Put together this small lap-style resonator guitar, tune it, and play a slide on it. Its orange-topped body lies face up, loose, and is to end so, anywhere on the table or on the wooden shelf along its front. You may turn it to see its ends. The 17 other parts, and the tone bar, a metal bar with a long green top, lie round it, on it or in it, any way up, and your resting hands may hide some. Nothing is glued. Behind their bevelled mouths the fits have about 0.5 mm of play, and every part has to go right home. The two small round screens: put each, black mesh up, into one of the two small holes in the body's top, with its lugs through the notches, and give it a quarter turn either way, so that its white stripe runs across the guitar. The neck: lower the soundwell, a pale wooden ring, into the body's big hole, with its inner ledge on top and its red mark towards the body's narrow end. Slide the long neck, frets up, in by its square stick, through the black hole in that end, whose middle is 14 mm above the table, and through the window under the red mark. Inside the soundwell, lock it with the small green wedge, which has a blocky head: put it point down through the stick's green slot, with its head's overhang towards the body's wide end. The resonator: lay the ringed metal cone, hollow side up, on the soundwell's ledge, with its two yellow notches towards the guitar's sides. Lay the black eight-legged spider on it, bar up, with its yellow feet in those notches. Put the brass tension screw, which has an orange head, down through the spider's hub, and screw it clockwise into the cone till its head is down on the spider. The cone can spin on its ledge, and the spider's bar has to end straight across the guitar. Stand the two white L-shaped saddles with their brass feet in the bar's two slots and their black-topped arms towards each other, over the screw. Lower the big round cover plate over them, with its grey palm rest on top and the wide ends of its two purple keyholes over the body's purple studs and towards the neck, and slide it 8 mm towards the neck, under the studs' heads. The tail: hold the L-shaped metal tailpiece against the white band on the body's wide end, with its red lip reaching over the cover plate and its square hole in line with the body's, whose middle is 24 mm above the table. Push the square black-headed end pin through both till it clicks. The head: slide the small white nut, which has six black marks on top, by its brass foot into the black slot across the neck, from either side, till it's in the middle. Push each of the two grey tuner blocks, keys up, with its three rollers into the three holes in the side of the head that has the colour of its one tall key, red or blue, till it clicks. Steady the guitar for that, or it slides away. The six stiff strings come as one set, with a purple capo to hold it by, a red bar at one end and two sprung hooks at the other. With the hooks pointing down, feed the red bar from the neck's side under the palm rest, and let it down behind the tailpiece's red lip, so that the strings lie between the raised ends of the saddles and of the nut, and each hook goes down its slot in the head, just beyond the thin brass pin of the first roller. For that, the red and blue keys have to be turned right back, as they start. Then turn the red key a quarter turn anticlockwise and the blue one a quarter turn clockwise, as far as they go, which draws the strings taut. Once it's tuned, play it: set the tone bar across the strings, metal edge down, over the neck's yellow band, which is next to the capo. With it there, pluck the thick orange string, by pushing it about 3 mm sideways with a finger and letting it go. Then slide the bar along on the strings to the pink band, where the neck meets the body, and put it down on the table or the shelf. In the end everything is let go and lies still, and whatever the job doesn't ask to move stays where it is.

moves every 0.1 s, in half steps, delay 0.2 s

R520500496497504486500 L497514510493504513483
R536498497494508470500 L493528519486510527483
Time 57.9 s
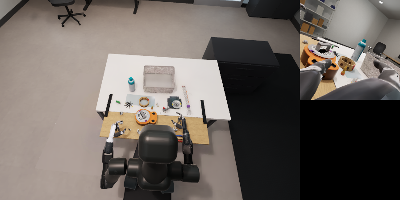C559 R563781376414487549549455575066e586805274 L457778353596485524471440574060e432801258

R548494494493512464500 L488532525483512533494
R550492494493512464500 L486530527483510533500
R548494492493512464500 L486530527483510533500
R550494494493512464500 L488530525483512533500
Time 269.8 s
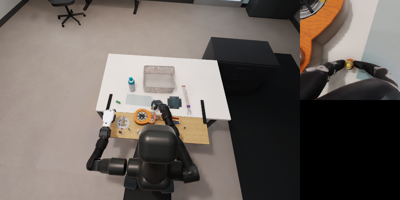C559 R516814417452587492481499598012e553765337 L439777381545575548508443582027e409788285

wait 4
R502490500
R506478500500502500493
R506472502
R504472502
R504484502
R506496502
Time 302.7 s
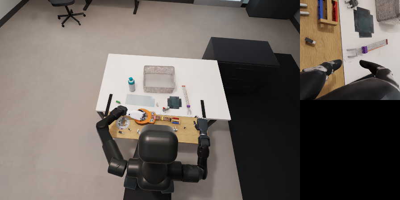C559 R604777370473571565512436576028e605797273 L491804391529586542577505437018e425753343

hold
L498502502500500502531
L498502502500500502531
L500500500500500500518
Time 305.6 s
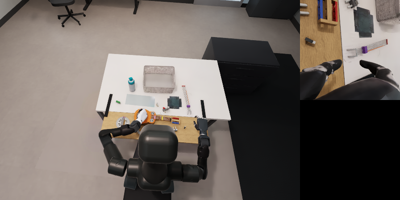C559 R604777370473571565512436576028e605797273 L491804391464585539581507559040e429775332

L514500499500464498500e575562480
L511510493496462496500
L511510491496464496500
L512502497500464496500e595558462
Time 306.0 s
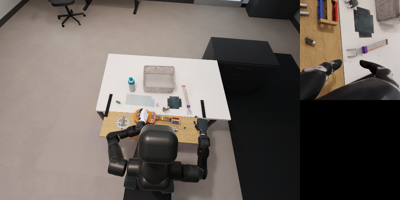C559 R604777370473571565512436576028e605797273 L492804390455585528562507578040e443785329

L514500501500464496500e623576436
L515516491493462493500
L515522487491462493500
L511514491494462494500e617518459
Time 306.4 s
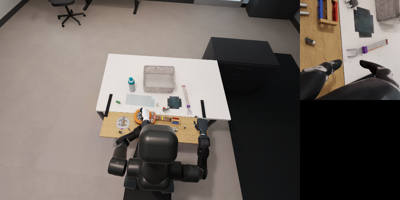C559 R604777370473571565512436576028e605797273 L493802391450585518539503592040e462794323

L513512493494462494500
L515512493494480494500
L512508497498494496500
hold
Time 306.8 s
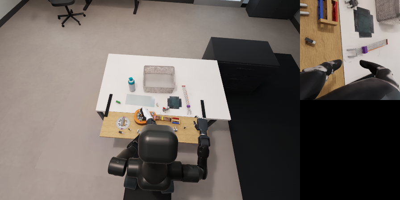C559 R604777370473571565512436576028e605797273 L495804390449586504517506598040e479797317

hold
hold
hold
L498502500500500500464
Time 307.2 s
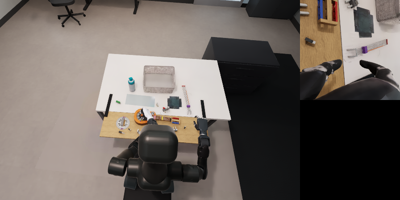C559 R604777370473571565512436576028e605797273 L495804390449586504517505598040e481797317

L498504500498502502464
L500502500498518500489
L500502500500532500494e472520474
L496500498502538500494e460524471
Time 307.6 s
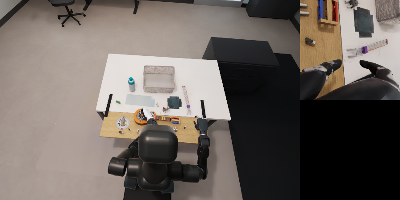C559 R604777370473571565512436576028e605797273 L495804391449586505520506598017e480797316

L496504494500538498494
L496504496500538500490
L496502496500538502490
L496502496500540502490
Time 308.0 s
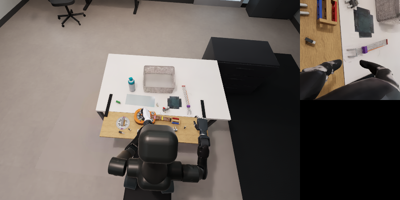C559 R604777370473571565512436576028e605797273 L494804391453586519546506589017e470800313

L496502496502540500490e401488514
L494502496502538500490e391478521
L492502499500540504490
L492500501500538504490
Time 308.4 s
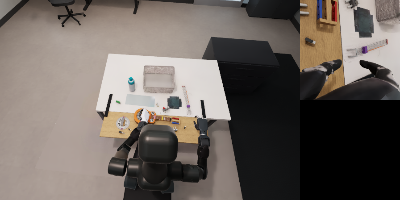C559 R604777370473571565512436576028e605797273 L494804390461586532569504573017e455799314

L492498501502538504490
L492500501502538502490e408452523
L494504498500540502490e406440530
L494506498498540506490
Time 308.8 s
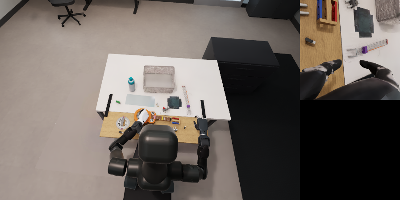C559 R604777370473571565512436576028e605797273 L493804390471586541585503552017e440794317

L492502501500538504490
L492502501500538504490e438440523
L492506499498538504490e440432527
L492506499498540504490
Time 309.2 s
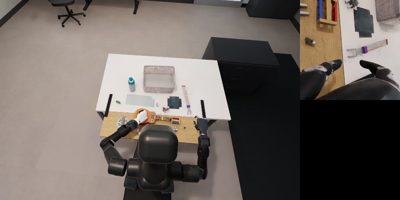C559 R604777370473571565512436576028e605797273 L493804390484586548596504526017e426784321

L492502503500538502490
L492502501498536502490
L492504501498536504490e477434534
L494504500500538504490e481430540
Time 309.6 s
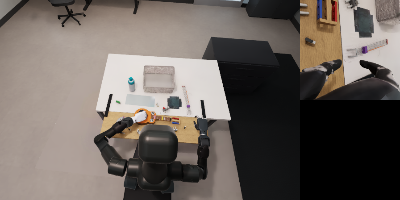C559 R604777370473571565512436576028e605797273 L492804390497586551600504499017e418773326

L492504501500540504490
L494502504500538504490
L496502504498536504490
L496502502498520502490e508464527
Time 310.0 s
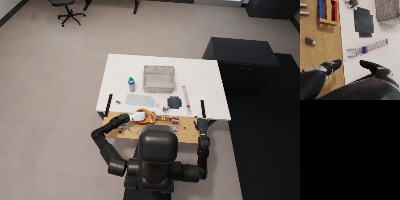C559 R604777370473571565512436576028e605797273 L492804391511585551596504471017e416763331

L496502502e501474516
L498504500
L498504498
L498504498
